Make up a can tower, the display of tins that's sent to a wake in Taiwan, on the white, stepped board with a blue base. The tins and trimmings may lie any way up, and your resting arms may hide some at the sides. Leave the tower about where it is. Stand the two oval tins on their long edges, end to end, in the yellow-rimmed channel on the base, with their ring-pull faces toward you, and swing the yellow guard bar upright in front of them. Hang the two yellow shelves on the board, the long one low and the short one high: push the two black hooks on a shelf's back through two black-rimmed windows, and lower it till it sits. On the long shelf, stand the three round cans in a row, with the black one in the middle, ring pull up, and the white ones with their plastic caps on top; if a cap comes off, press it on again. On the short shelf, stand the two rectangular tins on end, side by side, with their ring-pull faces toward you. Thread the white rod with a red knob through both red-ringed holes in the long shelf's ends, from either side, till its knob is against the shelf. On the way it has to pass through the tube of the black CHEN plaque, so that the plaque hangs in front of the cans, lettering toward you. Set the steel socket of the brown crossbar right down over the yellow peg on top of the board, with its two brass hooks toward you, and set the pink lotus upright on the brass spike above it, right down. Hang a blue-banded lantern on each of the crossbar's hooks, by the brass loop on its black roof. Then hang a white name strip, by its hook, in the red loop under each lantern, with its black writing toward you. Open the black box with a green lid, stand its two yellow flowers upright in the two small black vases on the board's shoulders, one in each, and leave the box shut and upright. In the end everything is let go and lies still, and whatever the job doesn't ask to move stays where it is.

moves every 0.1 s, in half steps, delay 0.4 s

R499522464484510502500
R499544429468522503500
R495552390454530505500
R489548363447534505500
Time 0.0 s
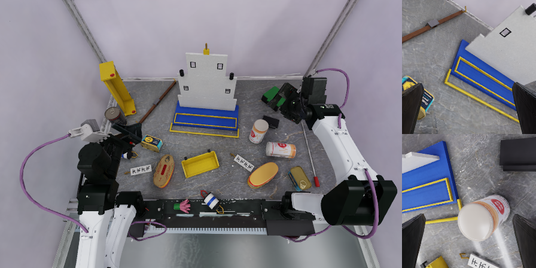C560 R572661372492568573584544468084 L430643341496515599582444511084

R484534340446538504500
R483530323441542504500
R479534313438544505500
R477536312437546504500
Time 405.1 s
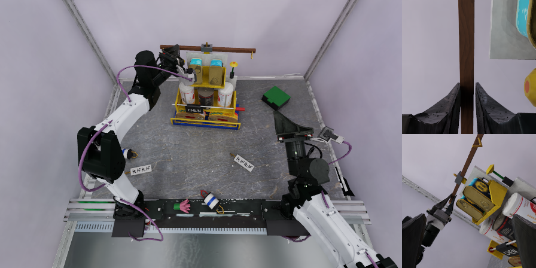C560 R559632346491461592537584540083 L475619416562499579501600501012

L501512503492500503490
L501512503492500503490
L500512504492500503490
L500512504492500503490
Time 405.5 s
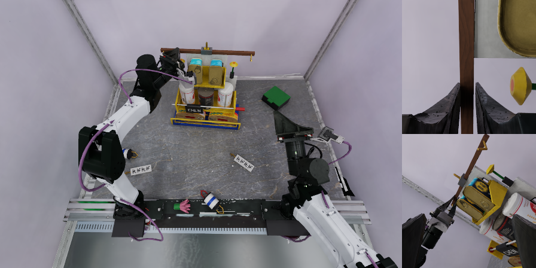C560 R559632346491461592537584540083 L475621415561498579501600501012

L500512504492500503490
L500512504492500503490
L500514504492500503490
L500512504492500503490
L499512502494500504490
L499512502
L499512502
L499512502
L499512502
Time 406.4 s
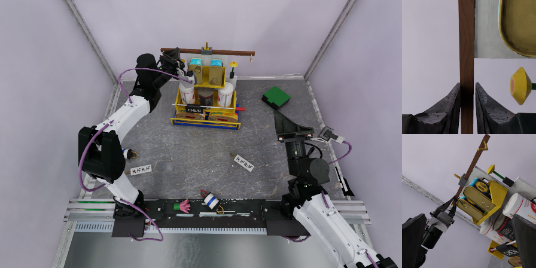C560 R559632346491461591537584540083 L475621416562500579501600500012

L499512502
L500506500498500499532
L500500500500500500532
L490504482500504500529
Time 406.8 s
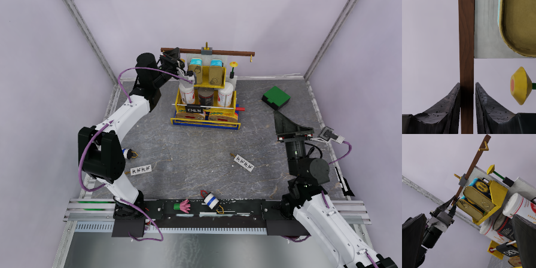C560 R559632346491461591537584540083 L475621416562500579500600499012

L479506464500506500500
L473526444483512503500
L468542431467516505500
L463532422462520507500
L464532414457524509500
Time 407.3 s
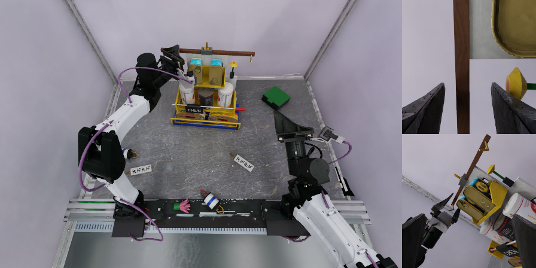C560 R559632346491461591537584540083 L475623415563502578500600497043

L469548403454528510500
L474560396451528511500
L478578387448530509500
L485594377445530510500
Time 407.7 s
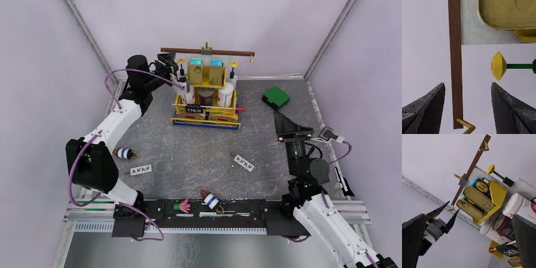C560 R559632346491461591537584540083 L471623405568512572497599487043

L491602369445530510500
L494608361443530510500
L505618349440532511500
L510624340440534511500
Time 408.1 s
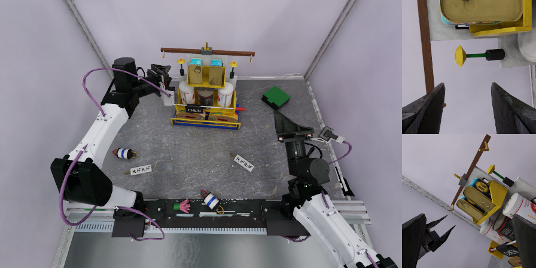C560 R559632346491461591537584540083 L467629391575529559490594466043

L516630338439534510500
L520630338439532508500
L526628340439532508500
L534626342442532507500
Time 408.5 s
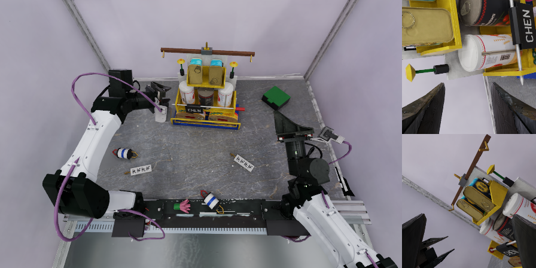C560 R559632346491461591537584540083 L466640372580545541479583448043

L537622345440530506500
L539620349438528505500
L546620358437526504500
L554620366437526504500
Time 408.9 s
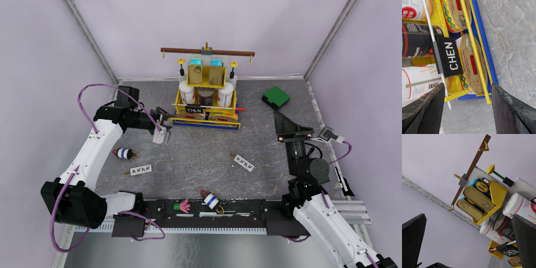C560 R559632346491461591537584540083 L468657351580558516467565432043

L560616367432526505500
L563614370428526505500
L563594384431526506500
L563576399434524505500
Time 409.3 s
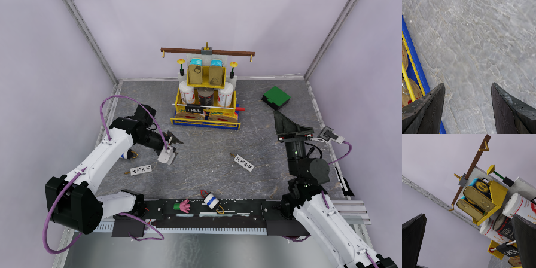C560 R559632346491461591537584540083 L475674330577563488452545425043

L557556422448518503500
L549544439457510503500
L532526453473506501500
L519518458481502503500
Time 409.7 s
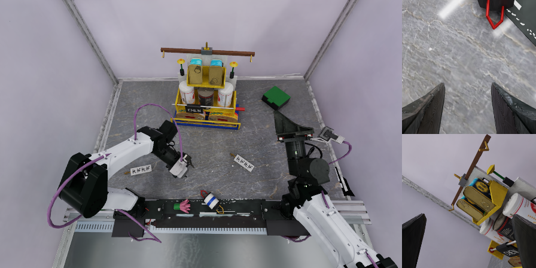C560 R559632346491461591537584540083 L484691312568559457437518425043

L506510468484500502500
L499510473484498502500
L494508475484498502500
L493508477484498502500
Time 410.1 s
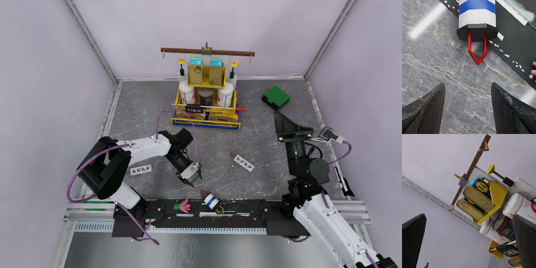C560 R559632346491461591537584540083 L491698304562553443430506429043

L492508474484498502500
L492508474483498503500
L492508479486498502500
L497504488490498502500
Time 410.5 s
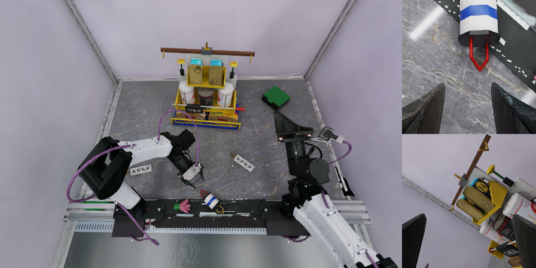C560 R559632346491461591537584540083 L492698303562553442429506430043

L497502492495498502500
hold
hold
hold
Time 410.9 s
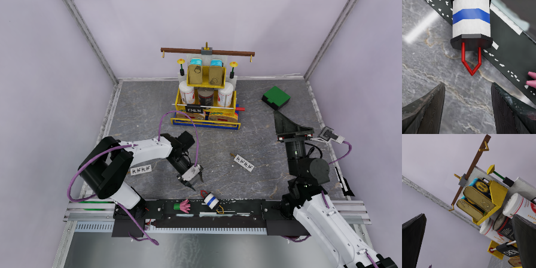C560 R559632346491461591537584540083 L492699301562551440430502429043

hold
hold
L514504498501500498540
L527510494501498498540
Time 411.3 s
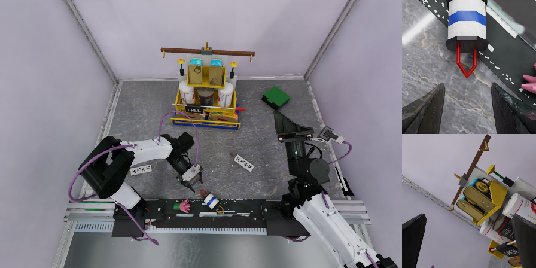C560 R559632346491461591537584540083 L491699300562550439431499428043

L540516485501496498528
L543520482
L544526480
L544530485503494499500
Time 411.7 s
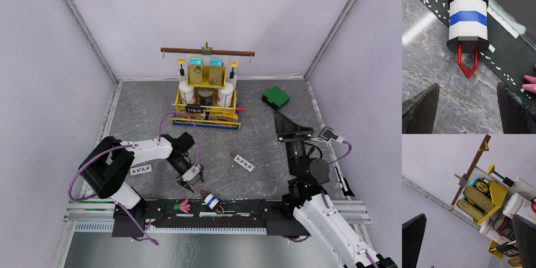C560 R559632346491461591537584540083 L492700300562550440430500428067

L539532487506494501500
L533532491507496503500
L526522492506498501500
L519514491503500499500
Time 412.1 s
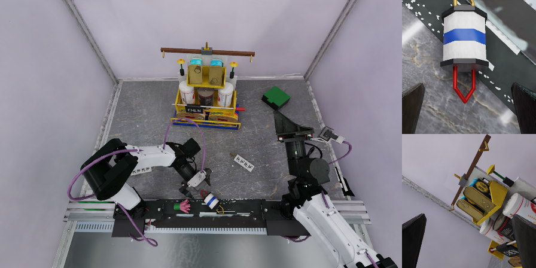C560 R559632346491461591537584540083 L496703294561549438430498429082

L512508497
L508508501
L506506507
L505506509
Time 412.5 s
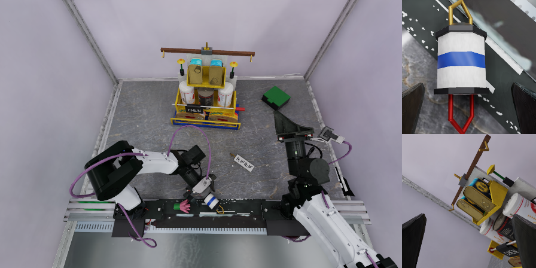C560 R559632346491461591537584540083 L500706290561549437429497429082

L503506508
L503506508
L504506506
L504504506
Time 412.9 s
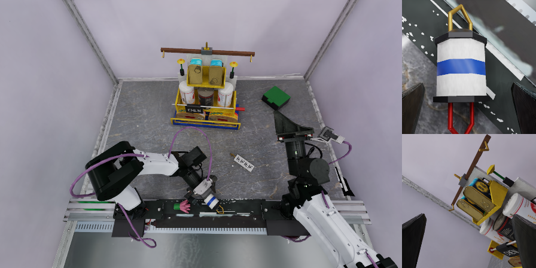C560 R559632346491461591537584540083 L501707289561548437429497429082

L502504505
L500504504
L500504504
hold
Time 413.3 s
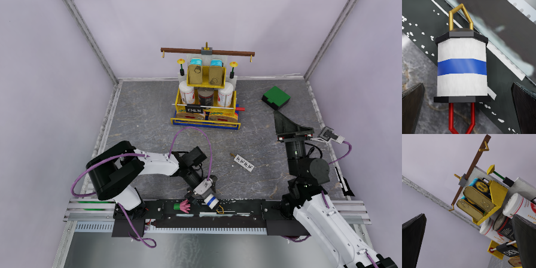C560 R559632346491461591537584540083 L501707289561548437429497429082

hold
hold
hold
L500498500501500498460
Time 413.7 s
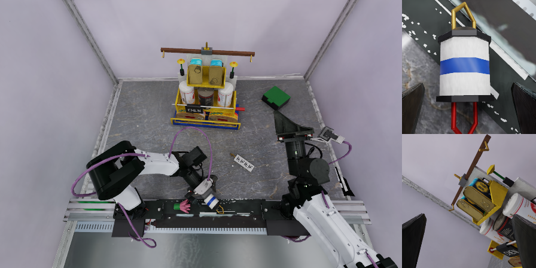C560 R559632346491461591537584540083 L501707289561549438430498429082

L500498500501500498460
L500498500501500498460
L500498500500500500460
L500498500500500500460
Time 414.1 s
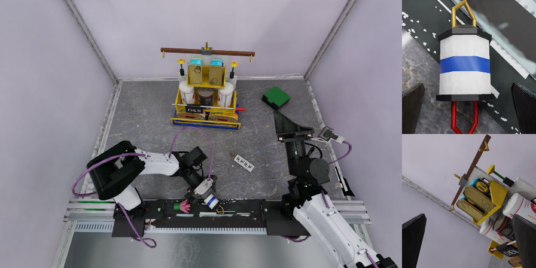C560 R559632346491461591537584540083 L501708290561550438430498429077

L500498500500500500460
hold
hold
hold
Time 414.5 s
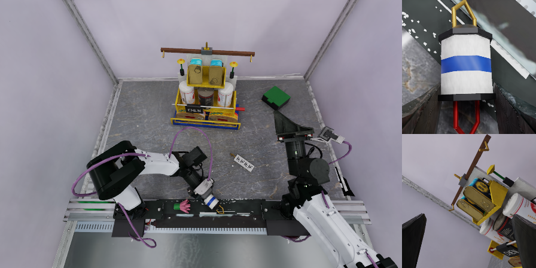C560 R559632346491461591537584540083 L501708290561549438430498429046

hold
R479508502493494486487 L508474506507498490490
R459518503485486474487 L518450513513498482490
R436522502478478462490 L528430521513490471490
R419528501473472453500 L536422527509482465490
R402530498468466444500 L531426529500474465490
R394534496464462438500 L527426532494468464490
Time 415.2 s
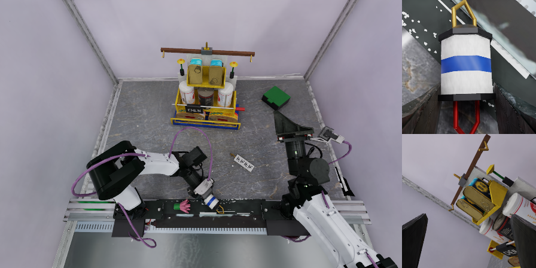C560 R559632347490462592537584539075 L502707290562550439430499429046

R389532494462460433500 L517410549489460460490
R389530489464458433500 L510392566490456454490
R398528487467460437500 L498374587493454448490
R407528487471462443500 L487362597493454447490
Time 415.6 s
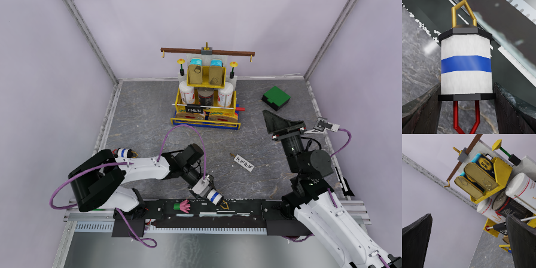C560 R548629346473472592546580538070 L505698292572544447436513424046

R422524487476468452500 L477358604495456447490
R431518487479472458500 L473360604499458449490
R449506490486480472500 L479360609500458452490
R461496498493486481500 L485362616501456454490
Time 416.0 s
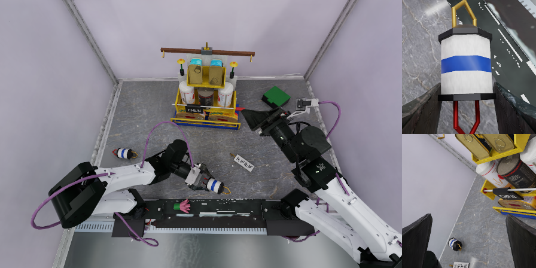C560 R532627345451495587559572537070 L504686303590528466460519410046

R479496497498492490500 L490360620499454453490
R486500496499494493500 L495354629498448451490
R492506494499496493500 L513342637496444446490
R494506495500496496500 L526332637496442441490
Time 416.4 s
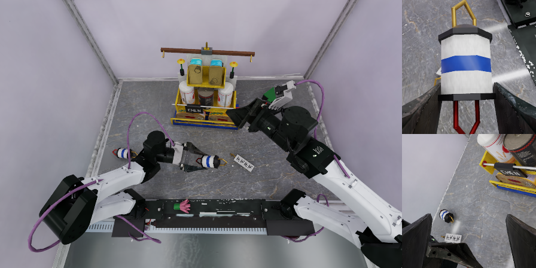C560 R522626345442513580566565537070 L500668320599507490489523403046

R494504495502496496500 L536344626496446446490
R493504497502496496500 L541358608496450450490
R493504497 L538378585499460458490
R495504498 L535394573499464462490
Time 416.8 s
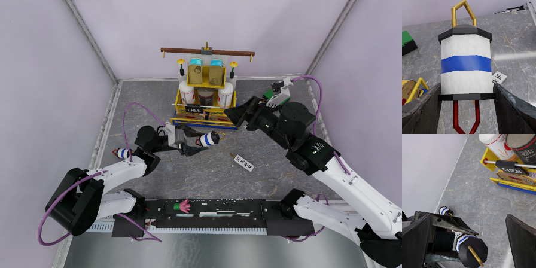C560 R521626345441515579567564537070 L500653336599489512513517402046

L527422556502472472490
L522440538501480478490
L510454526503486484490
L503458519506490487490
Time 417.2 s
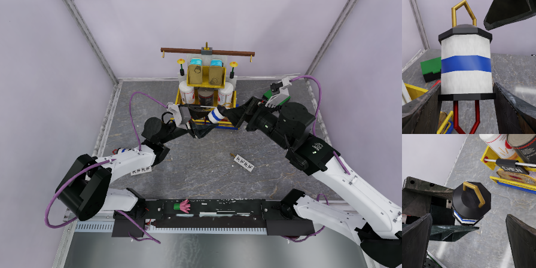C560 R520626345440515579567563539070 L508638350592474530534510406046

L497462516506490487490
L497464512507492490490
L497464512507494490490
L498464510507494490490
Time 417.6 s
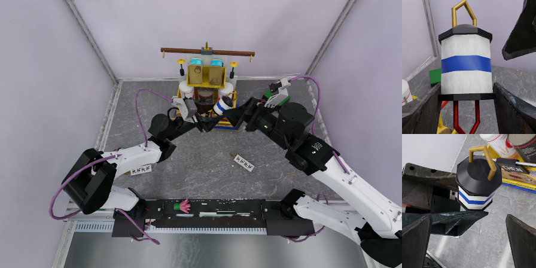C560 R520626345440516578567563539070 L512634354588470537540506409046

L499468508507496490490
L498476505506496492490
L499486502504498495490
L500492500
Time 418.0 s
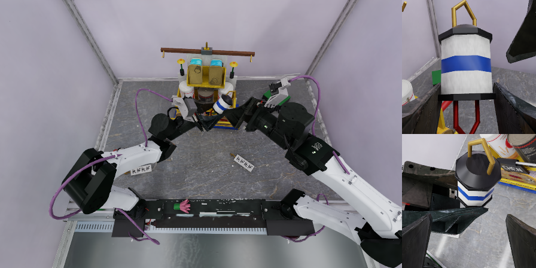C560 R520626345440516578567563539070 L512633355587469539542505409046

L501494498
hold
hold
hold
